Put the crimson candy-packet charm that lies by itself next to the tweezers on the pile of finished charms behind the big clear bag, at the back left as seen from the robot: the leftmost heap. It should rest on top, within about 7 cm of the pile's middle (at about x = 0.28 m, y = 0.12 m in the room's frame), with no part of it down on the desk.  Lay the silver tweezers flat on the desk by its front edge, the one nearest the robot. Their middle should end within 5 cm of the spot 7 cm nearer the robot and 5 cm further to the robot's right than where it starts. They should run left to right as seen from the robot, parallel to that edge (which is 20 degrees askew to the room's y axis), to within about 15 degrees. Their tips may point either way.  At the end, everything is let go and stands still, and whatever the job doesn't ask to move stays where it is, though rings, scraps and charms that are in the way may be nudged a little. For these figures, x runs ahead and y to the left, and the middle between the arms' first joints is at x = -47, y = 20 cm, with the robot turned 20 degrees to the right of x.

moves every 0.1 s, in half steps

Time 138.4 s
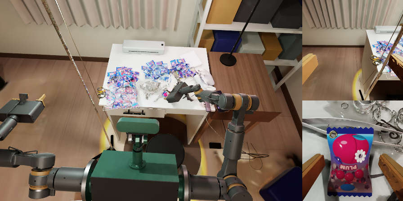C558 R528770424451581533555500583054e581660346 L366681365504535593600500496072e299698291

hold
hold
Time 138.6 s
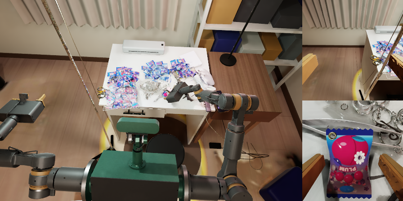C558 R528770425451581533555500583054e581660346 L366681365504535593600500496072e299698291

hold
R500500500500498500472
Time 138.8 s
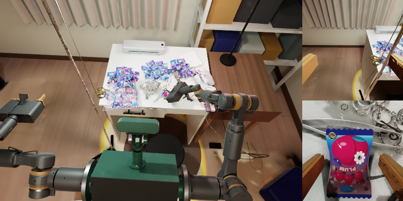C558 R528770425451581533555500583050e581660346 L366681365504535593600500496072e299698291

R500500498500498500472
R500500500500500500481
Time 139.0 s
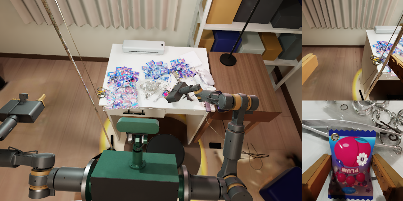C558 R528770425451581533555500583039e581661346 L366681365504535593600500496072e299698291

R498500500500500500488
R500500500500500500488
